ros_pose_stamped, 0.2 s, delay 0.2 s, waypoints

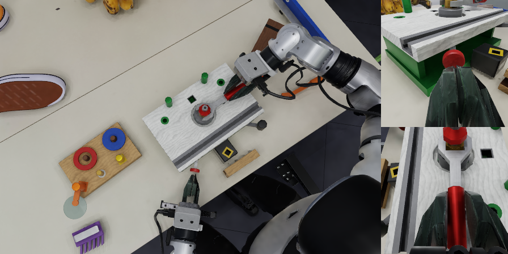R 307 -94 103, 3 78 -63, 100 -4 -1, 16. L 209 80 57, 70 -70 -9, -71 -71 2, 0. Camera 164 128 771, 20 -15 -97, -59 -81 1
right_pose: {position: {x: 0.3070, y: -0.0941, z: 0.1027}, orientation: {x: -0.652, y: -0.622, z: -0.310, w: 0.301}}
right_gripper: {position: 0.0158}
left_pose: {position: {x: 0.2095, y: 0.0801, z: 0.0565}, orientation: {x: 0.684, y: -0.278, z: 0.621, w: 0.263}}
left_gripper: {position: 0.0000}

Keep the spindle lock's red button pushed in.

right_pose: {position: {x: 0.3172, y: -0.0938, z: 0.1030}, orientation: {x: -0.607, y: -0.667, z: -0.292, w: 0.319}}
right_gripper: {position: 0.0000}
left_pose: {position: {x: 0.2107, y: 0.0779, z: 0.0585}, orientation: {x: 0.680, y: -0.280, z: 0.625, w: 0.262}}
